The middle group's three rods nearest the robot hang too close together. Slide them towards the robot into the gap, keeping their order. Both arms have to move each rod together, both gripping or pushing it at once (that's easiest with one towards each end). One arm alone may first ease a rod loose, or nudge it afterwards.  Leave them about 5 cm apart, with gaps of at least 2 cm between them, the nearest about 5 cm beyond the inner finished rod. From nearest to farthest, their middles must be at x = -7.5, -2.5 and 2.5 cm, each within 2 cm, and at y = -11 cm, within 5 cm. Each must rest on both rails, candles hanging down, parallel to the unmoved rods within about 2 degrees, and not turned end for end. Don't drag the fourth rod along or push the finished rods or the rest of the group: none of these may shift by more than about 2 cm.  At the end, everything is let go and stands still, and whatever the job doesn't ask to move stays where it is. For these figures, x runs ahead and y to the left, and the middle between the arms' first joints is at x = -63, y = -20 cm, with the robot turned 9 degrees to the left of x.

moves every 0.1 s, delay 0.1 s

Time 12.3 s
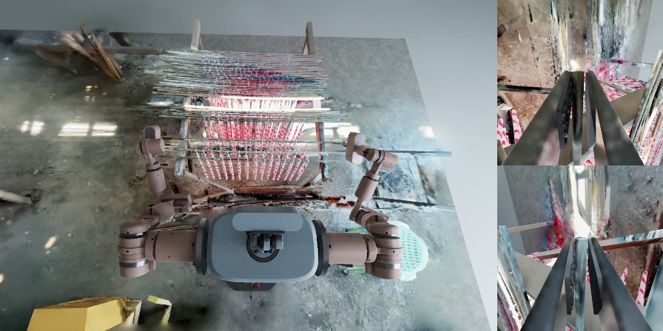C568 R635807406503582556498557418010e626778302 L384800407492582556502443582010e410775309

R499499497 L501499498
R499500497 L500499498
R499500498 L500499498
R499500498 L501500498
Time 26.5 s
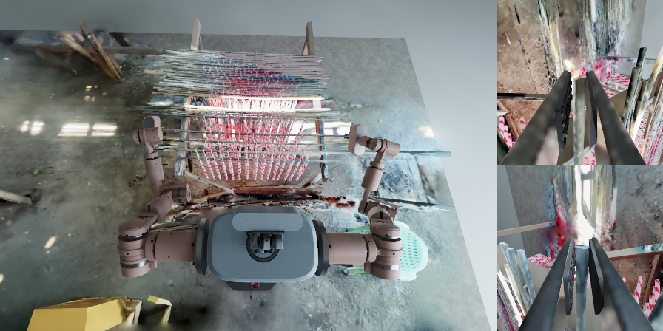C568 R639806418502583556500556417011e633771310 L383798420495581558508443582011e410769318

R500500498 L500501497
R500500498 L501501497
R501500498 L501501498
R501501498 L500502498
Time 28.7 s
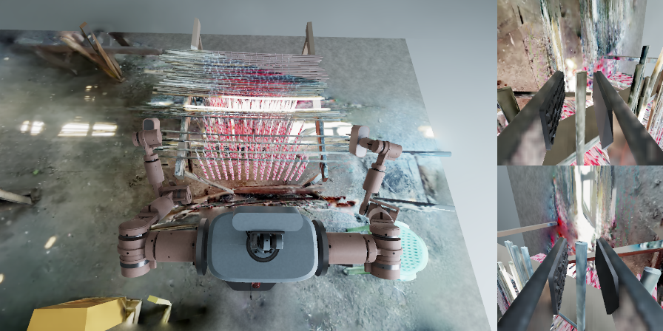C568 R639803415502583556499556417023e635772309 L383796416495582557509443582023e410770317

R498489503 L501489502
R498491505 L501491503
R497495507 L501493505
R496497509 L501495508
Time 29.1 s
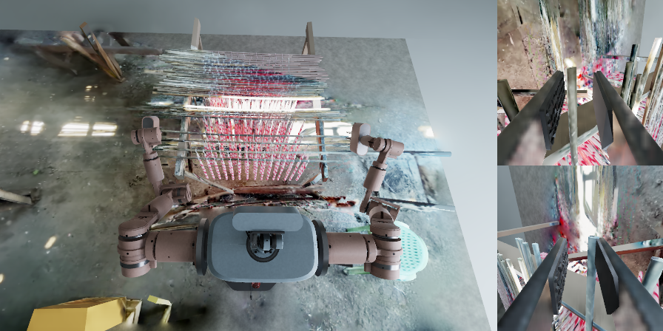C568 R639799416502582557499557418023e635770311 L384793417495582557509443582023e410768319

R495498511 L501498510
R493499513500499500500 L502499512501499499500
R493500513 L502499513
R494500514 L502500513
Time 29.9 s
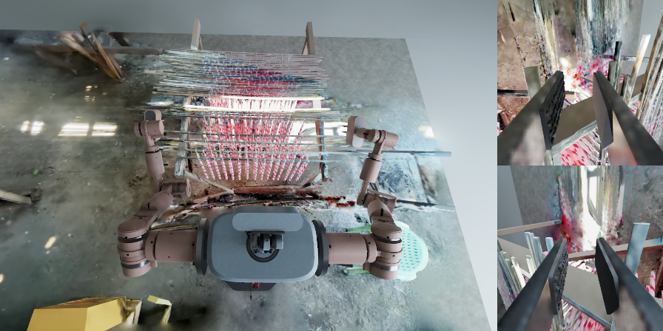C568 R634799426502582557499557418023e630766318 L386792426495581558508443582023e410764323

R495500509 L502499509
R495500510 L502500510
R495500511 L501500510500499500500
R495500510 L501500509
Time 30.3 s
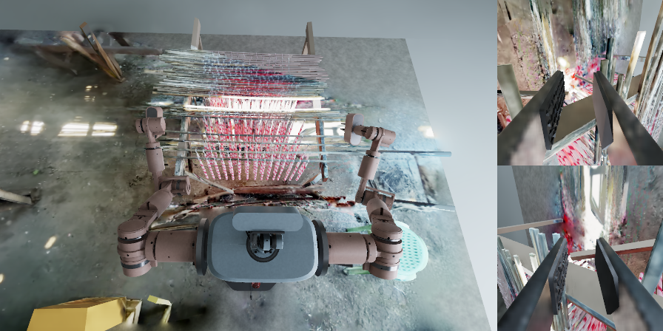C568 R632799430501582557500557418023e629765321 L386792430495581558507443582023e410762326

R495500508 L501499508
R496500507 L502499507
R497500507500499500500 L501499506
R497499507 L501500506e494497503
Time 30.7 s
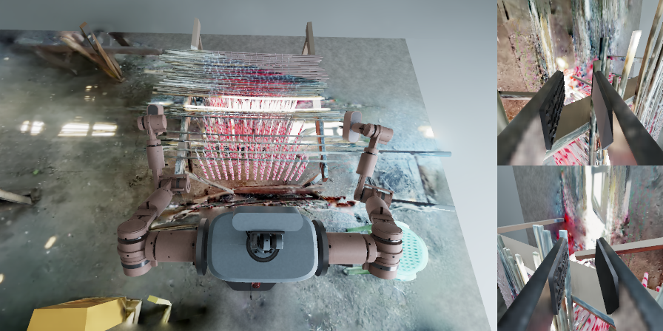C568 R631800434501582557500557418023e627763323 L387792433495582558507443582023e410760327

R497499506 L501500506
R497500505 L500500505
R497500504 L500499504
R498500504 L500499504
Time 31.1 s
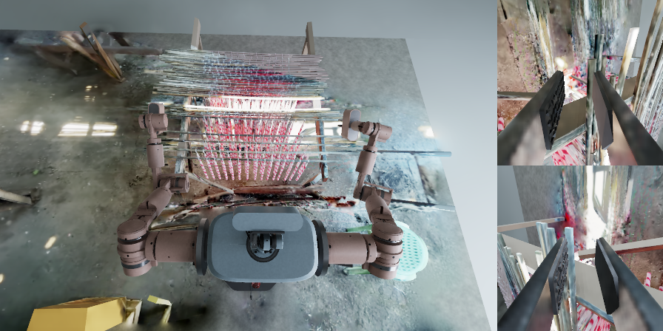C568 R630800436501582557500557418023e626762325 L388793435495582558507443582023e409759328

R498500504 L500499504
R498499504 L501500503
R498500503 L501500503
R498500503 L500500503
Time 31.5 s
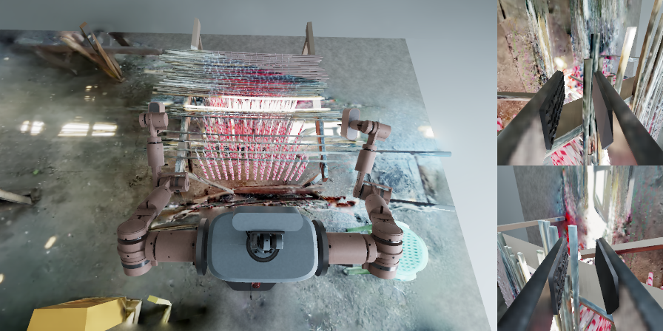C568 R629800437501582557500557418023e625761326 L388793437495581558507443582023e409758329

R498500503 L500499503500499499500
R499499503 L500499502
L500499502
R499500502 L501500502
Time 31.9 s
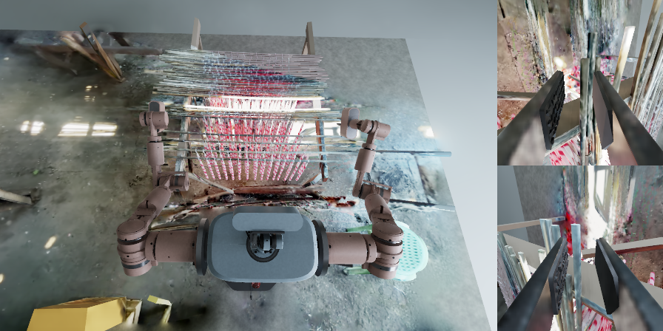C568 R629800438501582557500557418023e625760327 L388793438495582558506443582023e409757330

R498500502 L501500502
R498500502 L500500502
R499500503 L500499503
R499500503 L500499503
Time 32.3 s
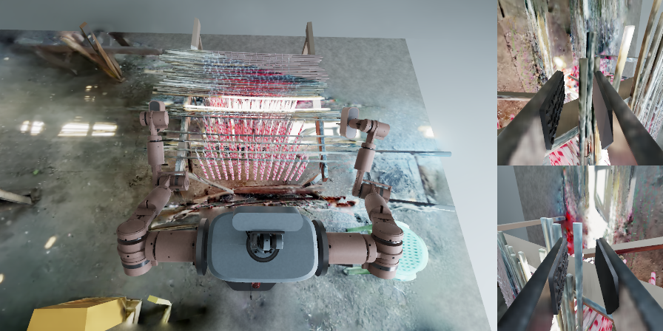C568 R628800439501582557500557418023e624760327 L388793438495582558506443582023e409757330

R499500502 L500500502
R499500502 L500500502
R499499502
hold
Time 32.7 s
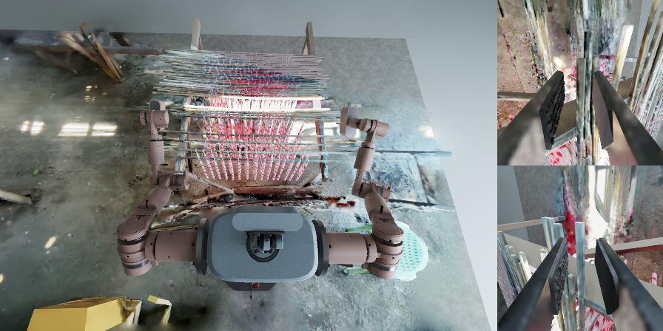C568 R628800440501582557500557418023e624759328 L388793439495582558506443582023e409756330

hold
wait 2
R501503502 L500502502
R502505504 L500504504
R502506504 L500505505
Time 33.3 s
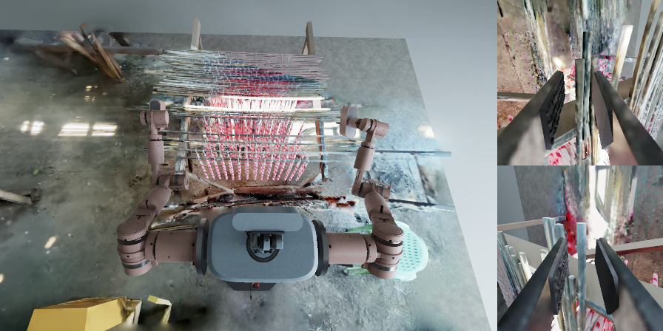C568 R628801441501582557500557418023e624759328 L388793440495582558506443582023e408756331

R502504502 L499503503
R501504502 L499503502
R501504503 L500503503
R500504503 L500504503
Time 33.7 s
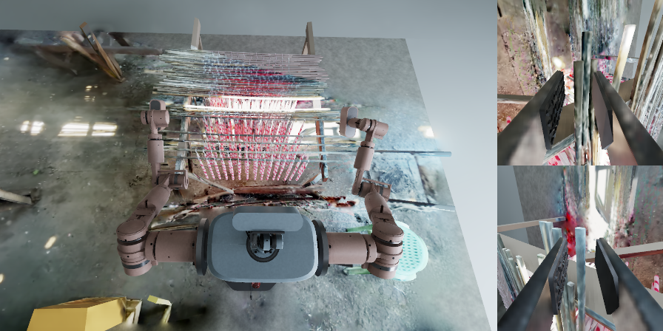C568 R629803442501582557500557418023e624759328 L388795441495582558506443582023e408756331

R500504503 L500503502
R500503502 L500503502
R500503502 L500503502
R500503502 L500502502
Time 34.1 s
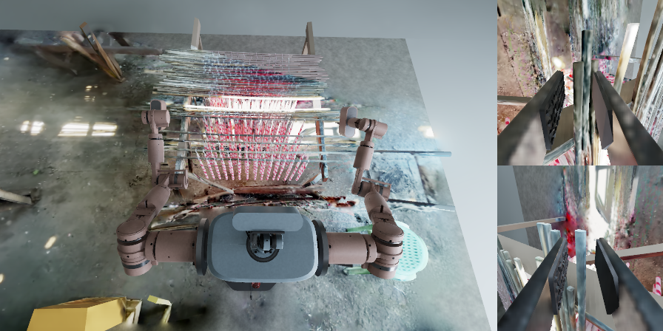C568 R629804443501582557500557418023e623758329 L388796442495582558506443582023e408755331

R500502502 L499502502
R500502502 L499502501
R500502501 L500501501
R500502501 L501502501
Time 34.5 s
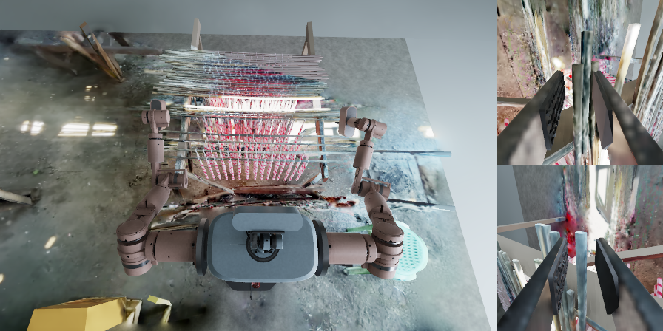C568 R629805444501582557500557418023e623758329 L388797443495582558506443582023e408755331

R500502501 L500502501
R500502501 L500502501
R500502502 L500502501
R500501502 L500501501
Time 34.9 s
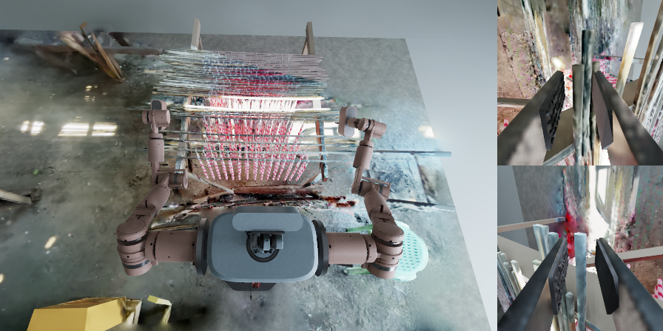C568 R629806444501582557500557418023e623758329 L388798443495582558506443582023e408755332

R500501501 L500501501
R500502501 L499502501
R500502501 L500502501
R500502502 L500501501
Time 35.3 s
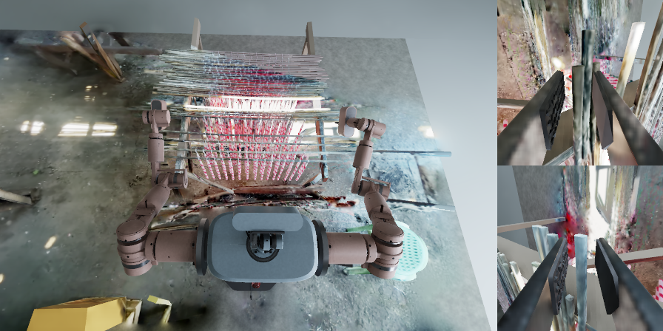C568 R629807445501582557500557418023e623758329 L388799444495582558506443582023e408755332

hold
hold
hold
hold
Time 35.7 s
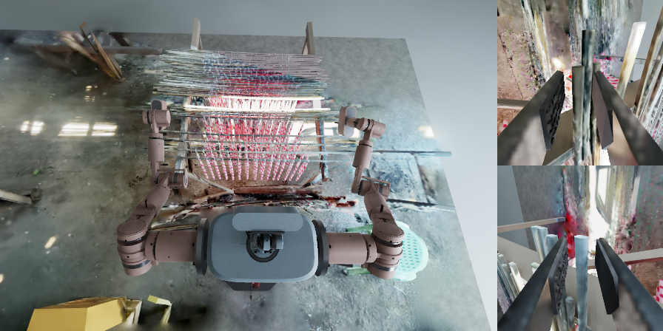C568 R629807445501582557500557418023e623757330 L388799444495582558506443582023e408755332

R500500500500499500477 L500501500500500500477
R500499500500499500477 L500500501500500500477
R500500500500500500492 L500500500500500500491
R500500500500500501492 L500501500500500500491
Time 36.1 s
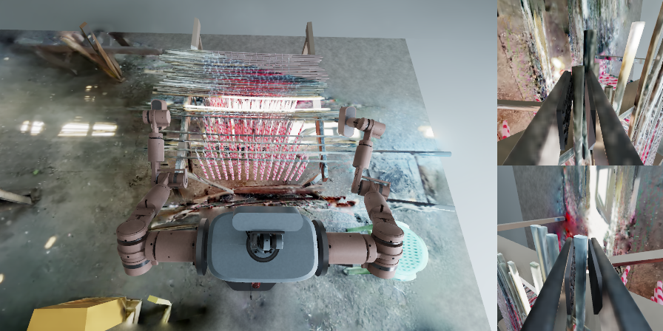C568 R629807445501582557502557418010e623757330 L388799444495581558506442582010e407755332

R500500499500500501492 L500501500500500500491
hold
hold
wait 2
R500498495 L500498495
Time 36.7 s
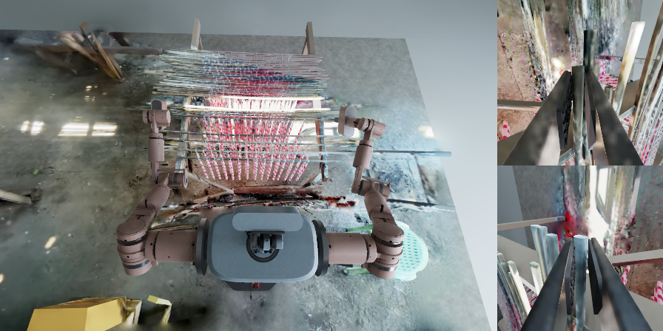C568 R629807445500582557502557418010e623758329 L388799444495581558506443582010e407755332

R500496490 L500496490
R502497489 L503497489
R504499489 L504499489
R505500489 L505501490
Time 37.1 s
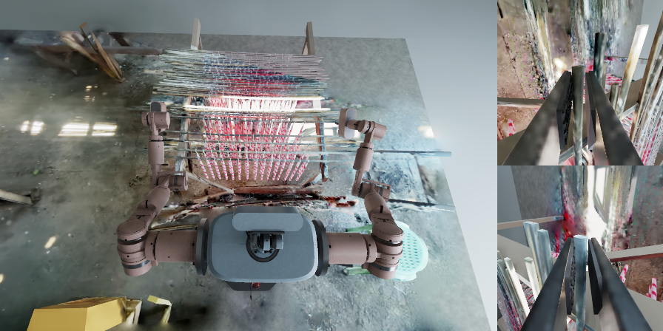C568 R629807441500582557502557418010e624760327 L388798440495582557507443582010e408757330

R504500491 L504501492
R504500493 L504500493
R504500493 L504500493
R504499493 L504501493
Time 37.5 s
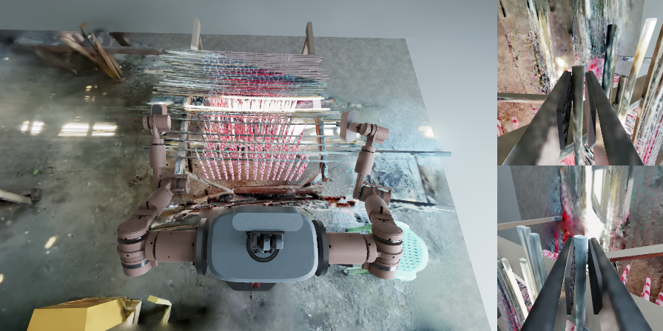C568 R630807437500582557502557418010e626762324 L389798437495582557507443582010e410760327

R504499494 L503501494
R503500495 L503500495
R502500495 L503500496
R503499495 L503500496
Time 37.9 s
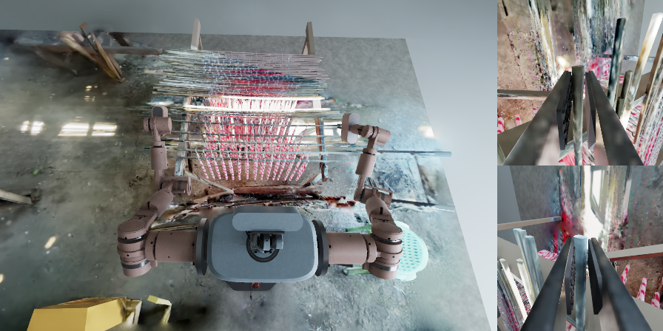C568 R631807435500582557502557418010e627764322 L391798434495582557507443582010e411762326

R503499496 L503500496e495503497
R502500497 L502500497e494503497
R502500497 L501500497
R502499497 L501499497
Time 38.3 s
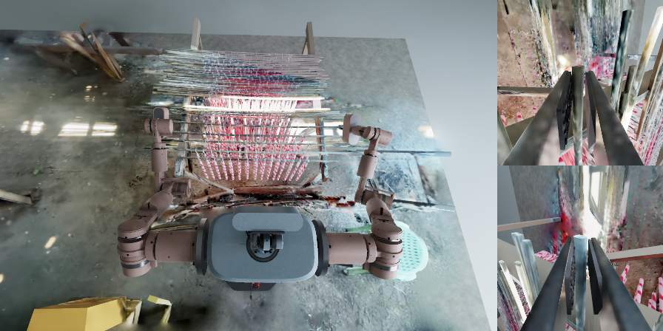C568 R633807433500582557502557418010e628765321 L392799433495582557507443582010e410763324

R502499498 L502499497
R501499498 L501500498
R500500498 L501501499
R501500498 L501501498
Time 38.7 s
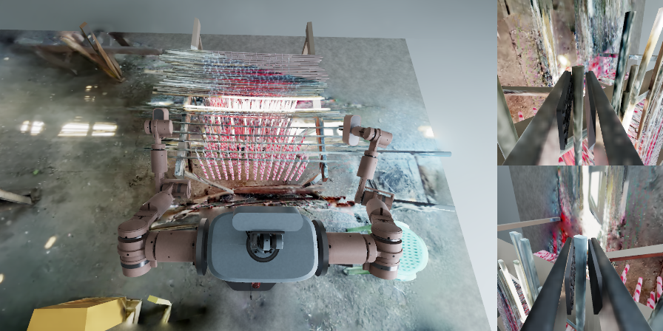C568 R633807432500582557502557418010e628765320 L392798431495582557507443582010e410764324

R501500498 L500500498
R500500498 L500501498
R500501498 L501501498
R501501498 L501501498e494502498
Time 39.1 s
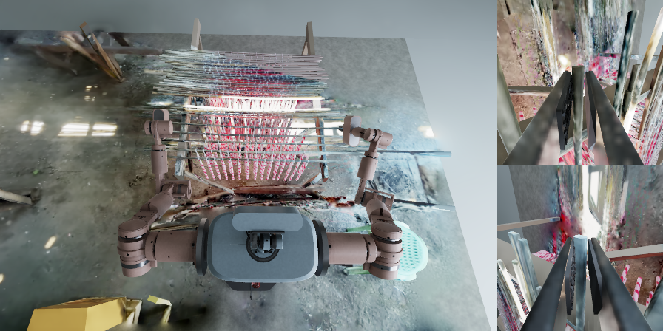C568 R633807431500582557502557418010e629766319 L392799431495582558507443582010e410765323

R501500498 L501501498e493501498
R501500498
R501501498 L500500498
R501501498 L501500498
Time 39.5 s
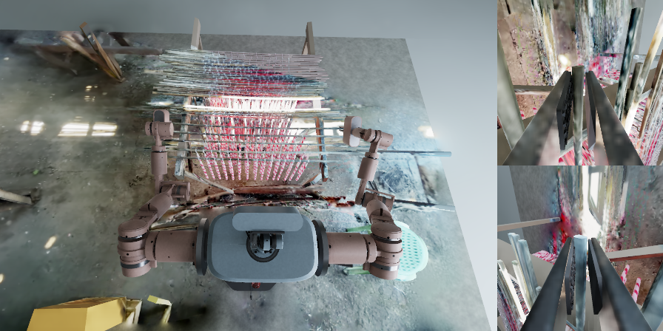C568 R634807431500582557502557418010e629766319 L393799430495582558506443582010e409765322

L501501499
hold
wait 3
R500500500500500500520 L500499500500500500519
R500500500500500500520 L500499500500500500519
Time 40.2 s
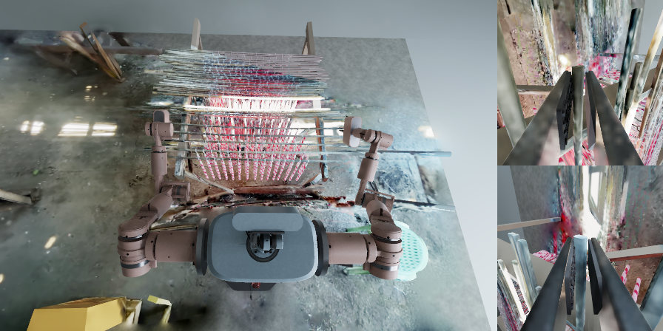C568 R633807430500582557501557418015e629767318 L393799430495581558506443582015e409766322

R500500500500499499508 L500500500500500500508
hold
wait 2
R500495497 L500495497
R500489494 L501490494
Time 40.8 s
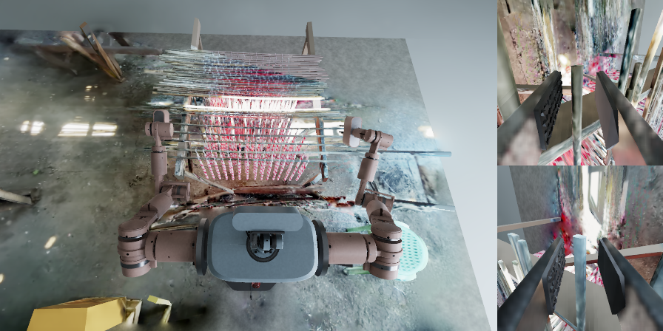C568 R633807430500582557501557418028e629767318 L393798429495581558506442582028e409766322

R500488493 L501488493
R500488493 L500488493
R500492495 L500492495
R501491496 L500491496
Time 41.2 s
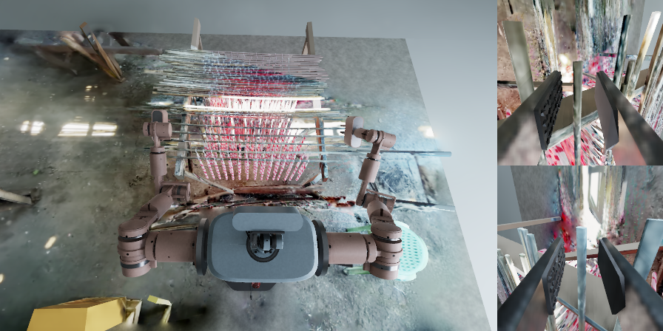C568 R633802427500582557502557418028e630767318 L393794427495582558505443582028e409766322

R501489496 L500488496
R500487496 L500486496
R500486496 L500486496
R500486496 L500486496
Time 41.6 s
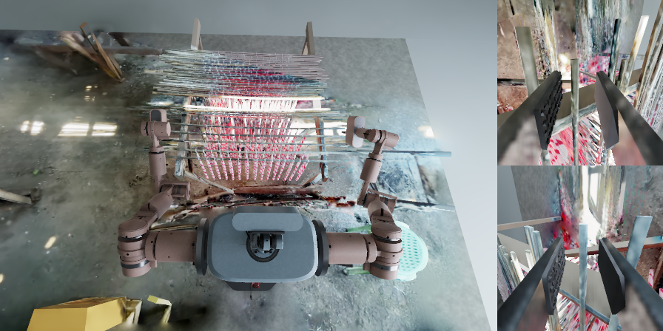C568 R633798425500582557502557418028e631766318 L393789425495582558505443582028e409765323

R501486496 L501486496
R500486496 L501486496
R500492498 L500492498
R500497500 L500498500
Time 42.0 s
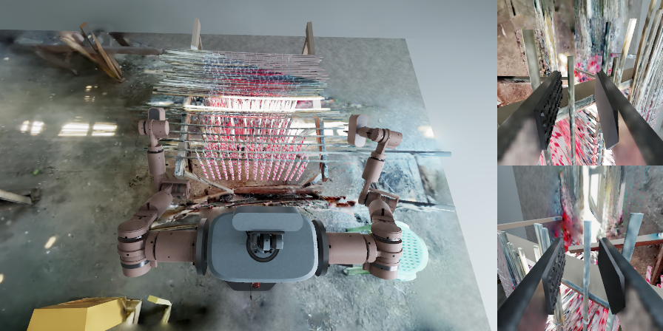C568 R633793424500582557502557418028e632765319 L393784423495581558505443582028e409763324

hold
hold
hold
hold
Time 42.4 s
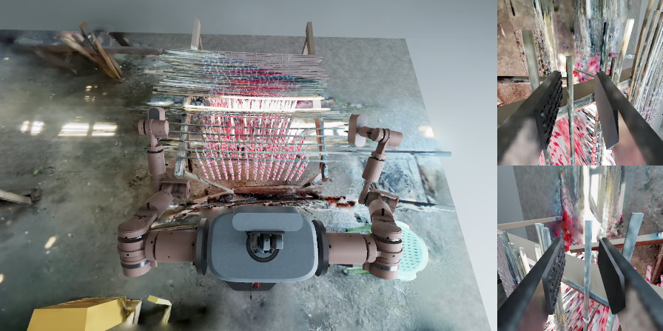C568 R633792423500582557502557418028e632765319 L393784423495581558505442582028e409763325

hold
hold
hold
hold
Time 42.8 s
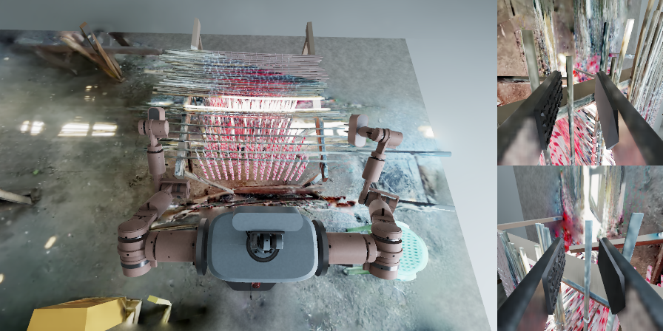C568 R633792424500582557502557418028e632765319 L393784423495581558505442582028e409763325

hold
hold
hold
hold
